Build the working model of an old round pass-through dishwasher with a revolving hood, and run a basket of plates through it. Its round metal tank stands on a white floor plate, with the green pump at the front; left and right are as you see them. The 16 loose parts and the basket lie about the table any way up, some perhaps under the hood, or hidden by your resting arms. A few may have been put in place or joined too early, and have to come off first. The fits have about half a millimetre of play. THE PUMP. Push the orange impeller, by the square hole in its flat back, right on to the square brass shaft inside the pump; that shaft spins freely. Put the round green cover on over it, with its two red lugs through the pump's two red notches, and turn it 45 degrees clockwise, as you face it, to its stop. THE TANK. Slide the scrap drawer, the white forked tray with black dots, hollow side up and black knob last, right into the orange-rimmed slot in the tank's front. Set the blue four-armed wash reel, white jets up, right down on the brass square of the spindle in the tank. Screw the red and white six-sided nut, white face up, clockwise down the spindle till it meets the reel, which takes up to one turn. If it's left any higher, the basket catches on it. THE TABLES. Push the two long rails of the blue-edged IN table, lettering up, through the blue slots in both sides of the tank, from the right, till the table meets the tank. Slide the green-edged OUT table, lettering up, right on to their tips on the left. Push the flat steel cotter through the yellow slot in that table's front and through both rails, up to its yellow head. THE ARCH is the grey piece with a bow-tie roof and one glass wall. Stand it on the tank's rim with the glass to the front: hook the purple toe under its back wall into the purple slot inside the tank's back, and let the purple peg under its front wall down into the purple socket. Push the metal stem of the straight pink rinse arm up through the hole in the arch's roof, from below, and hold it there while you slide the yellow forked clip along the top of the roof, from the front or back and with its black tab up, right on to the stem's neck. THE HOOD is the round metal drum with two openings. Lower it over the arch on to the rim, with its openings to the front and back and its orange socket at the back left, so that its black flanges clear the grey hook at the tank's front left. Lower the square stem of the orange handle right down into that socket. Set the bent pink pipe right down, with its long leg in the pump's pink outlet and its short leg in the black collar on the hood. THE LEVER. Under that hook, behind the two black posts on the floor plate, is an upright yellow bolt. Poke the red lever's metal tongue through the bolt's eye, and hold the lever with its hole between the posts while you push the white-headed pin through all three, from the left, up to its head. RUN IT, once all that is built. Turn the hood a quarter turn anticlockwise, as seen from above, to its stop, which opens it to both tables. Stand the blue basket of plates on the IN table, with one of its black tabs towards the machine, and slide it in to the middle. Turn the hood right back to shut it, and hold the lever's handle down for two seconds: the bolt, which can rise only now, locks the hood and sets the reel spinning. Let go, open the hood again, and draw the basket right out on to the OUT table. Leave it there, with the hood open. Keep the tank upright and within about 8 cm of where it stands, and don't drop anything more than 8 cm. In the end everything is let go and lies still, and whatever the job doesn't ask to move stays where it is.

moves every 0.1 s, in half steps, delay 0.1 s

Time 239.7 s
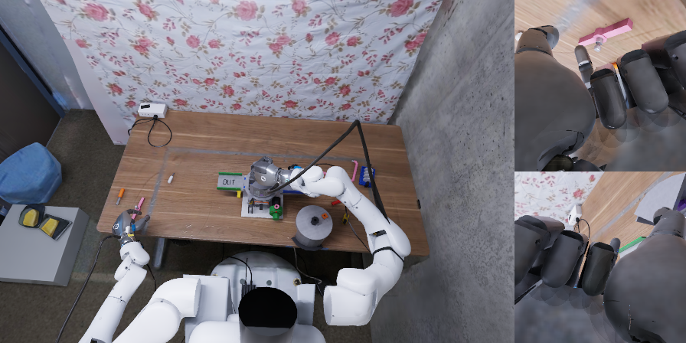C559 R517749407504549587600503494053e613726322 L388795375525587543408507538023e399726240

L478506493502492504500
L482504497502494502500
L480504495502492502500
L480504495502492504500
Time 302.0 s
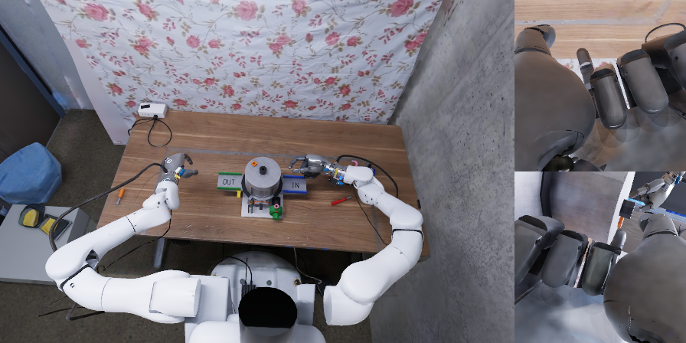C559 R546756410411510455535450420023e619706327 L440765416522595524444493583030e384700296

L437504513502482492500
L421506516502480490500
L447500513502486494500
L446504505504486498500e501532474
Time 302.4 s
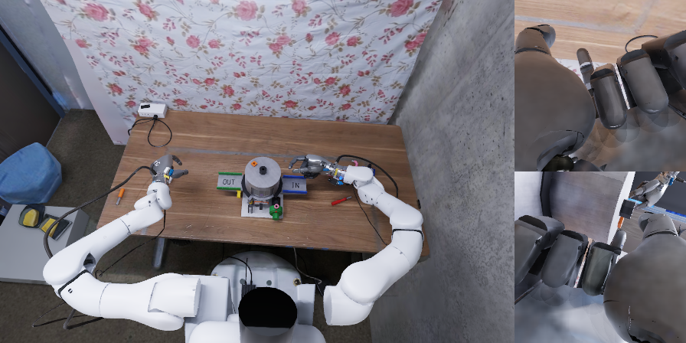C559 R546756410411510455535450420023e619706327 L428768417526593525435497576030e384701292

L438508501506482496500e500550464
L422520496504478494500
L448510500502486496500
L450508498504486498500e507546472
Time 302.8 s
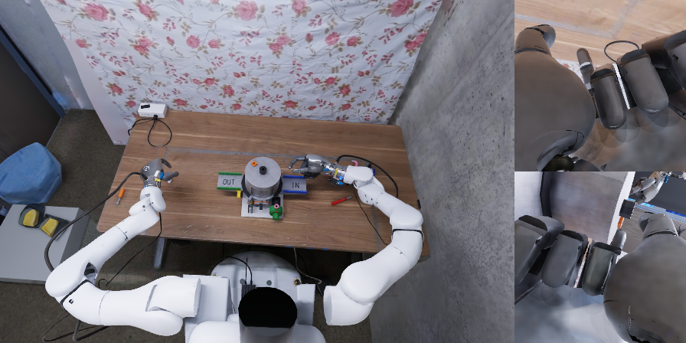C559 R546756410411510455535450420023e619706327 L417772416525592529427498568030e385708287

L440512495506484498500e510558461
L429528485504480496500
L449516490502486498500
L450510492504486500500
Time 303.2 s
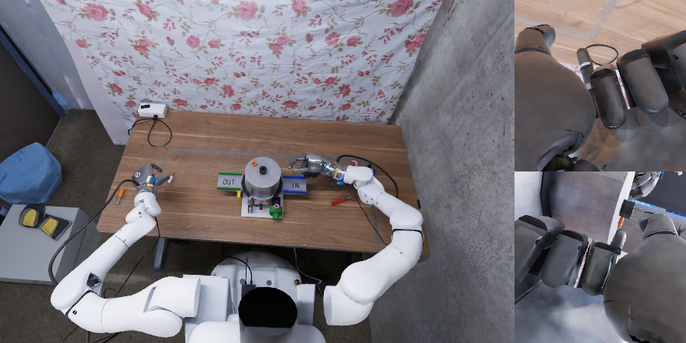C559 R546756410411510455535450420023e619706327 L407777414524591533421499561030e386716281

L438512493506482500500e511534475
L427524487504480498500e513538473
L452516492504486498500
L450512492504486500500
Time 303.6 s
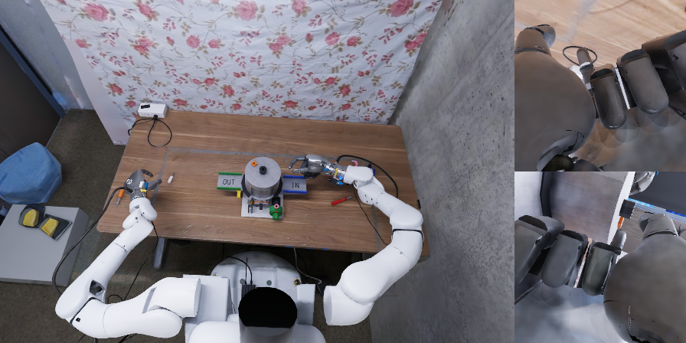C559 R546756410411510455535450420023e619706327 L397782411522590537414499552030e388722276

L437516491506482500500
L425524486504478500500
L450514492502486500500
L452512492504486500500
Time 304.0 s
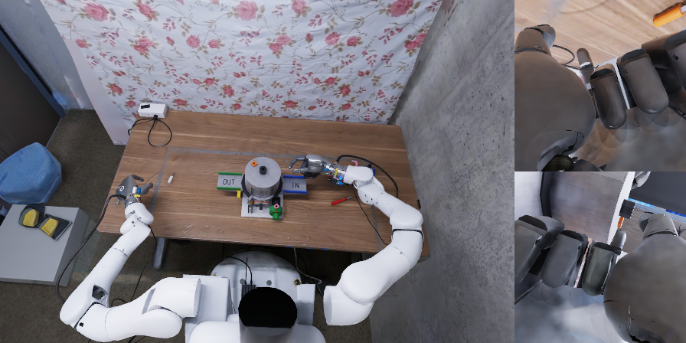C559 R546756410411510455535450420023e619706327 L386787408518590541409499542030e390726274

L437516491506482498500
L427524487504480498500
L450510494504486500500
L450508494504486500500
